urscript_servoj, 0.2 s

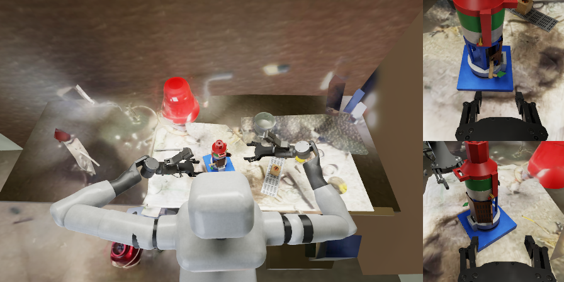R joints 11 56 -12 -103 34 21 62, 405 -159 151, 25 87 -43, 96 -28 1, 72. L joints -79 76 104 -122 -61 13 -23, 345 82 110, 25 -78 -57, -95 -30 0, 55. Camera -124 25 1135, 52 -1 -86, -3 -100 -1
servoj([0.1951, 0.9736, -0.2037, -1.7935, 0.5943, 0.3591, 1.0851]) # right
rq_move(0) # right
servoj([-1.3751, 1.3227, 1.8102, -2.1343, -1.0645, 0.2213, -0.4008]) # left
rq_move(62) # left

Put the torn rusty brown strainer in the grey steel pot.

servoj([0.2406, 0.9891, -0.3074, -1.7654, 0.6210, 0.3018, 1.0735]) # right
rq_move(63) # left
